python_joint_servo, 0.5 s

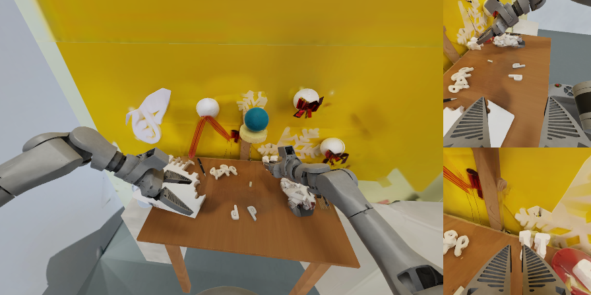R joints -40 -26 -12 -99 27 -46 0, 707 -205 65, 81 20 -55, 26 -97 2, 22. L joints 38 69 17 -116 -30 31 -63, 444 135 150, 11 -69 -72, -99 -16 0, 119. Base. Camera 48 24 646, 81 0 -59, 0 -100 0
right.servo_j([-0.693, -0.455, -0.216, -1.726, 0.472, -0.798, -0.006])
right.gripper.move(0.022)
left.servo_j([0.665, 1.207, 0.294, -2.033, -0.516, 0.548, -1.108])
left.gripper.move(0.119)
base.move(0.000, 0.000, 0.000)

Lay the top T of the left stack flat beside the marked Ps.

right.servo_j([-0.628, -0.452, -0.179, -1.656, 0.463, -0.813, 0.062])
